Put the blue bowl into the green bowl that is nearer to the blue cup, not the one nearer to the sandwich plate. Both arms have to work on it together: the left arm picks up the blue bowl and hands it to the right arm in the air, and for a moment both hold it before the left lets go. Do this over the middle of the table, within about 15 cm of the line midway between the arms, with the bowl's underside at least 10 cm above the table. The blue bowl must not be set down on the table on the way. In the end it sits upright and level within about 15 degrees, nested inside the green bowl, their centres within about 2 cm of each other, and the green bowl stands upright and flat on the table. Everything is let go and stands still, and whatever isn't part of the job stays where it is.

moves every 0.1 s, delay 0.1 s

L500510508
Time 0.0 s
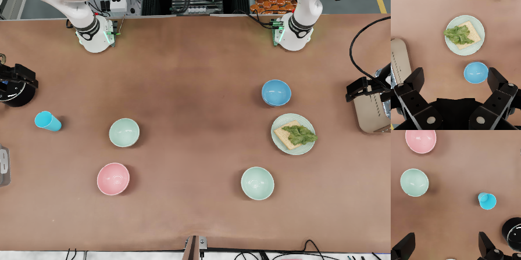C572 R372652333499599510401500490089e366595444 L618649320503600504400503502089e626596436

L499520515500500502500
L499531523499500503492
L498535532498499504492
L499536539498499505493
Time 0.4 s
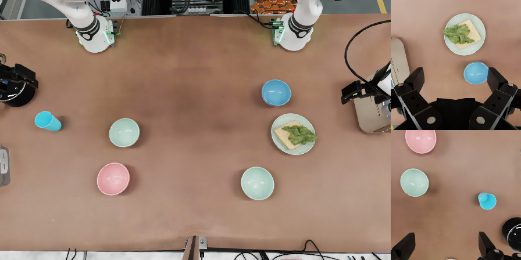C572 R372652333499599510401500490089e366595444 L618656322502600505400502502085e626595437

L500524535498499505500
L500524536497500505495
L499525535497500505494
L499531537497500505495
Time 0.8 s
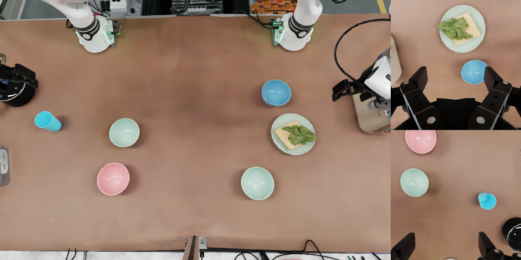C572 R372652333499599510401500490089e366595444 L617666329499600505400499501079e627593446

L499525532497500505500
L499526533497500505495
L499527533497501505494
L499531535497501505495
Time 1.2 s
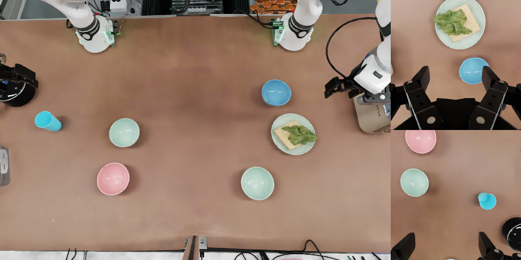C572 R372652333499599510401500490089e366595444 L617675337496600505400496500073e627592453

L499524530497501505500
L499525531497500505495
L499526532497500505495
L498530534497500506495
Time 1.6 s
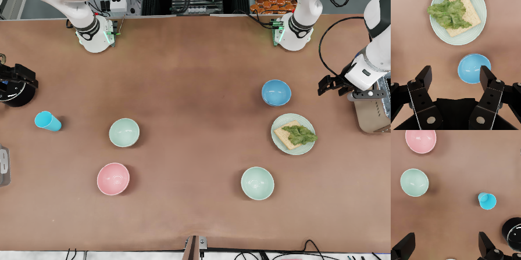C572 R372652333499599510401500490089e366595444 L617684344493600505400493500070e627592458

L498523529497500505500
L499524530496500505495
L498525530496500504500
L497529533496500505500
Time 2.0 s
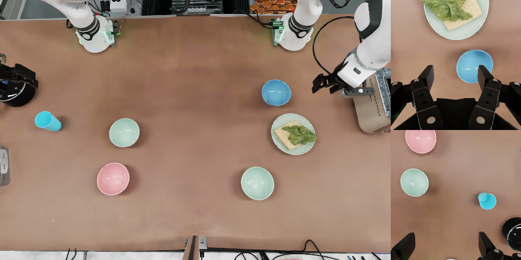C572 R372652333499599510401500490089e366595444 L617695352490599505401490499063e628592464

L497522528497501504500
L497523529497501504500
L496525528496500504500
L495529530496500505500
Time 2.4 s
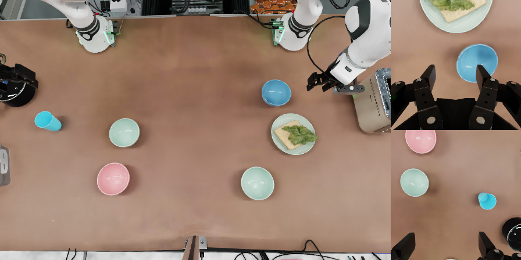C572 R372652333499599510401500490089e366595444 L617705359487599504401487499060e628592468

L496523525496500505500
L495524526496501505491
L494526525496501505491
L492531526496501505492
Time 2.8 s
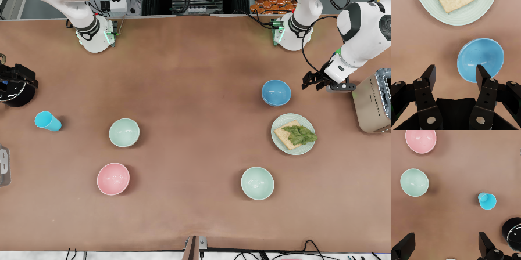C572 R372652333499599510401500490089e366595444 L617714365485599504401485498060e628592469

L492524522496500504500
L492526521497500505495
L491526518497500505495
L491527516497501505495
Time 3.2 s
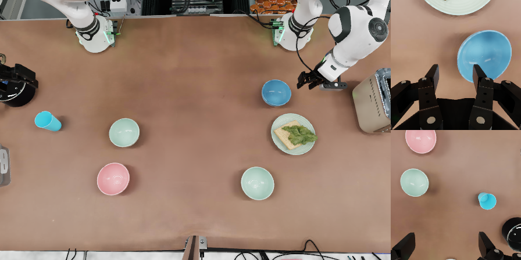C572 R372652333499599510401500490089e366595444 L615724372481598502402481498049e629592470

L492527513497501504500
L494522509498501503500
L494520505
L494517501
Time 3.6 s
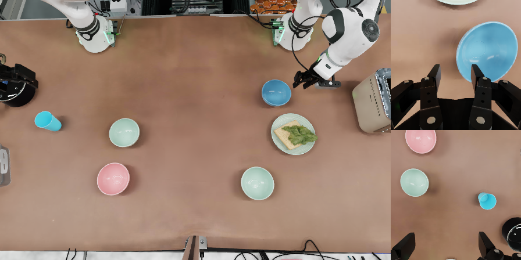C572 R372652333499599510401500490089e366595444 L614732377479598501402479498046e629592468

L494516500
L494515499
L495514500
L495513500
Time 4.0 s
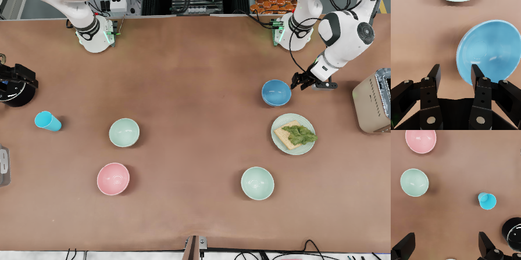C572 R372652333499599510401500490089e366595444 L613736377478598501402478498046e629592465

L495512500
L495512500
L496509500
L497507500
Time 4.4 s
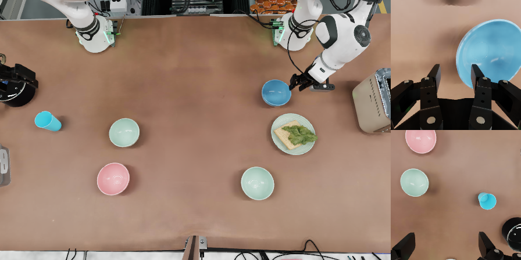C572 R372652333499599510401500490089e366595444 L612738378478598501402478498046e629591461

L498504499
L498502499
L497502499
L497502499
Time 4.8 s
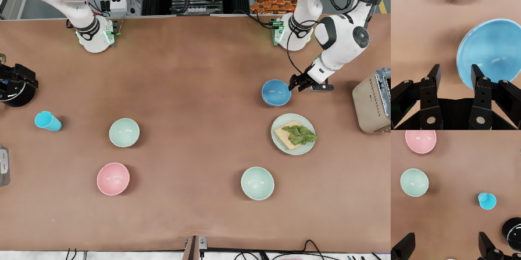C572 R372652333499599510401500490089e366595444 L612739378478598501402478498046e629591460

L498502499
L499502500
hold
hold
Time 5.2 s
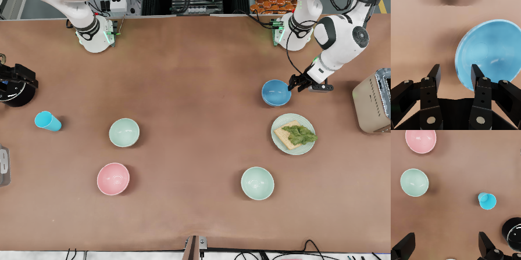C572 R372652333499599510401500490089e366595444 L612740377477597500403477499046e629591460

hold
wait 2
L498508499
L496516499
L494525500
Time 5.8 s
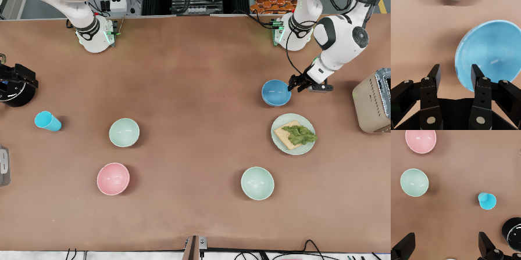C572 R372652333499599510401500490089e366595444 L611740377477597499403477499046e629592458

L493532500
L495529500
L496523498
L497516495
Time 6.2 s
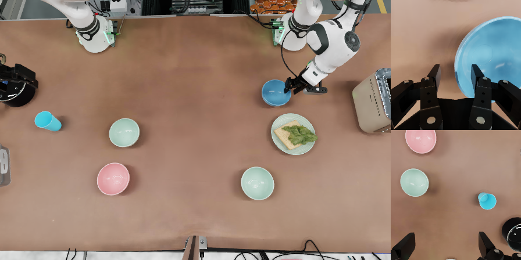C572 R372652333499599510401500490089e366595444 L610747378477597499403477499046e627592451

L496511492
L496506492500500501460
L496503493500500501460
L497501494500500500460
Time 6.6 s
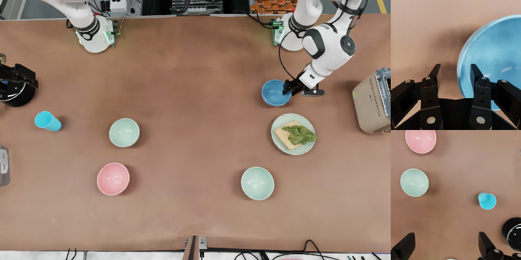C572 R372652333499599510401500490089e366595444 L610752379478597500403478499035e625593444

L497499494500500500475
L497499494500500500491
L497499495500500500492
L498500496500500500492
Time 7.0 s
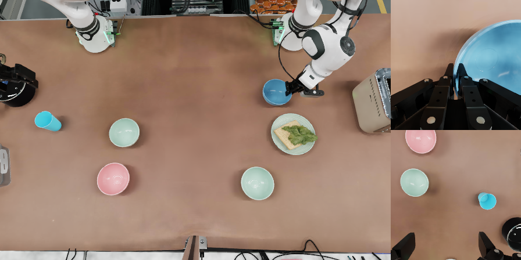C572 R372652333499599510401500490089e367595444 L609752378478597500403478499008e625593444

L498500496500500500492
L498500496
L498500496
L498500496
L498500496
R512505502 L496487495
R524510504499501499500 L494474495
R537515506499501498492 L490460494
R545518508498502497492 L489448495
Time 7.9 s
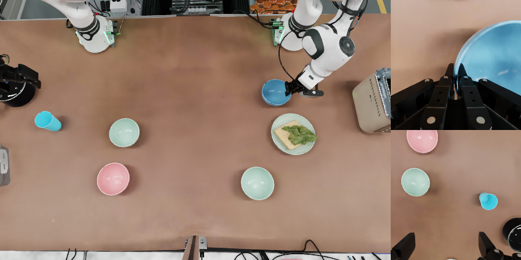C572 R374654333499599510401500489089e367595444 L608751377479598500402479500007e625593446

R549519511498503496492 L488440497
R537513511498503496500 L493448499
R536511513498504496495 L490449499
R538511513498504496495 L486451499
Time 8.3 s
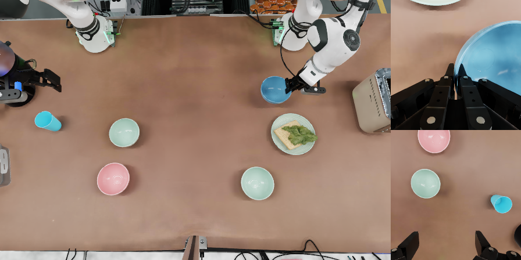C572 R387659334500599510401501489081e368595445 L604739375477597500403477500007e628592457

R543513514498504495495 L482450498
R537511513498504496500 L486457498
R538512513498504496494 L482461496
R539513513498504496494 L478464494
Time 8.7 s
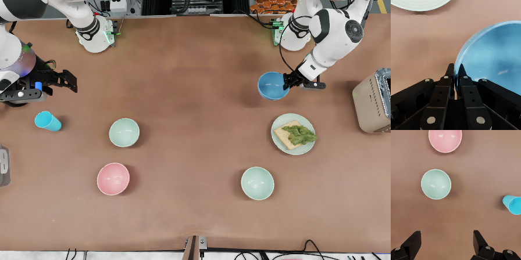C572 R398664336503600509401504490076e370594446 L598728374476597499403476500007e629592466

R544514514498504495495 L472465493
R536511513498503496500 L476470494
R537511513498503496495 L472475493
R538511513498504496495 L468479492
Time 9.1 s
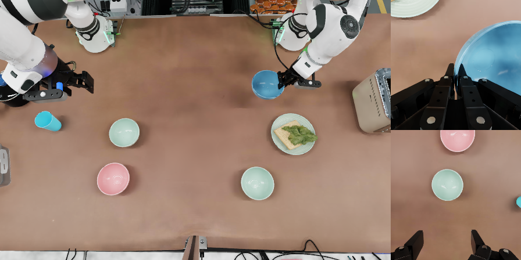C572 R409668338505600508401506491070e371594447 L589722371475597499403475500007e628592469

R543513514498504495495 L462482491502499498494
R535510513498504496500 L468486492502499498494
R536511513498504496494 L465492490503499498494
R538512512498504496494 L462496488503499498494
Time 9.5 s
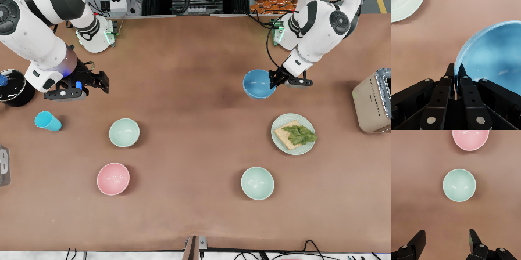C572 R420673340508599507401508492065e372594447 L579717369475597498403475501007e627592468

R543514512498504495495 L457497485503499498494
R536511511499504496500 L464498486502499498494
R537513510499504496495 L462498484502498498494
R540514509499504496495 L461499482501498497494
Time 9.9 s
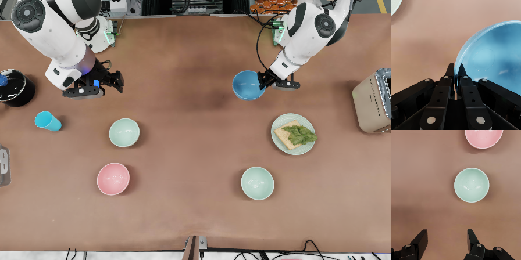C572 R430677343510599505401510493060e374594448 L567717367475597500403475500007e624592462

R545517508499504495495 L456498480501498497494
R538514507500503496500 L464498482
R539515507500503496500 L462498481
R541516507500504496500 L461498480
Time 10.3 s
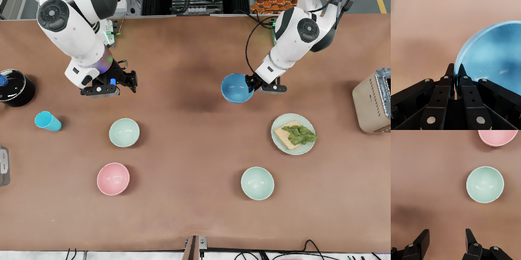C572 R441681345512599503401512494054e375595447 L556717364476597500403476500007e620592454

R546517507500504495500 L456497479
R538515507500504496500 L463497482
R539516507500503496491 L461497482
R540517506500503496491 L460498481
